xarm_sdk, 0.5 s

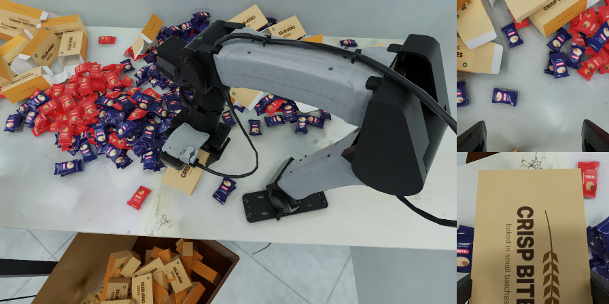R 103 -204 127, -27 34 -90, 57 81 14, 67. L 277 359 230, 49 -14 -86, -23 -97 2, 69. Camera -122 -235 599, 43 -8 -90, -18 -98 0
right.set_servo_cartesian([103.0, -204.2, 127.5, 171.4, -24.2, 148.4])
right.set_gripper_position(580)
left.set_servo_cartesian([277.4, 359.2, 229.6, 178.6, -30.8, -12.7])
left.set_gripper_position(597)

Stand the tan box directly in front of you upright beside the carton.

right.set_servo_cartesian([97.9, -187.9, 128.0, 169.1, -7.2, 155.0])
right.set_gripper_position(564)
left.set_servo_cartesian([280.9, 286.9, 202.7, 180.7, -42.1, -23.5])
left.set_gripper_position(589)
